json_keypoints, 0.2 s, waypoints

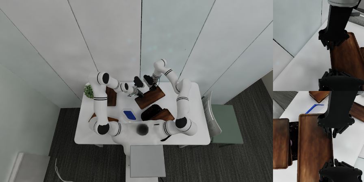R 393 -92 216, -9 15 -98, 86 51 0, 6. L 347 -16 216, 26 -43 -86, -86 -51 0, 6. Camera -186 23 1305, 46 1 -89, -1 -100 -2
{"right": {"points": [404.0, -110.0, 333.8, 381.8, -98.9, 215.7, 404.0, -85.7, 215.6]}, "left": {"points": [316.1, 35.9, 319.9, 336.1, -22.5, 216.1, 358.2, -9.2, 216.2]}}

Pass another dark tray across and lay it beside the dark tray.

{"right": {"points": [403.7, -109.8, 333.8, 376.1, -101.7, 215.7, 409.2, -82.3, 215.6]}, "left": {"points": [316.5, 35.7, 320.0, 339.1, -21.2, 216.3, 356.3, -10.9, 216.3]}}
